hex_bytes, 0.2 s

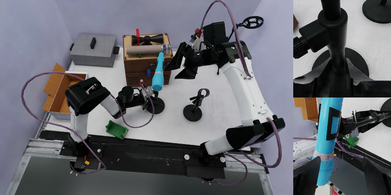R 120 501 445, -65 65 38, 71 71 0, 65. L 67 780 473, 93 16 33, 33 2 -94, 17. Camera 849, 2 85 53, 100 -2 0

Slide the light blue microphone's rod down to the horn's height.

8487F38347A47EB8D43FD7FD7F07FB7FE8037F0FFF
